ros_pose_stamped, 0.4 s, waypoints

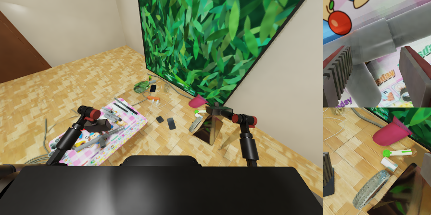R 617 -405 159, 76 -2 -64, -1 -100 2, 70. L 431 430 66, -1 4 -100, 15 -99 -4, 37. Base. Camera 108 0 811, 61 -1 -79, 0 -100 1
right_pose: {position: {x: 0.6171, y: -0.4053, z: 0.1593}, orientation: {x: 0.907, y: -0.002, z: 0.422, w: 0.010}}
right_gripper: {position: 0.0700}
left_pose: {position: {x: 0.4313, y: 0.4304, z: 0.0662}, orientation: {x: -0.997, y: -0.074, z: 0.005, w: 0.018}}
left_gripper: {position: 0.0372}
base: {forward: 0.0000, left: 0.0000, turn_left: 0.000}

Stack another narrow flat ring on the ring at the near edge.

right_pose: {position: {x: 0.6171, y: -0.4052, z: 0.1593}, orientation: {x: 0.906, y: -0.003, z: 0.422, w: 0.010}}
left_pose: {position: {x: 0.5011, y: 0.5010, z: 0.0613}, orientation: {x: -0.997, y: -0.075, z: -0.005, w: 0.001}}
left_gripper: {position: 0.0367}
base: {forward: -0.0002, left: 0.0000, turn_left: 0.000}
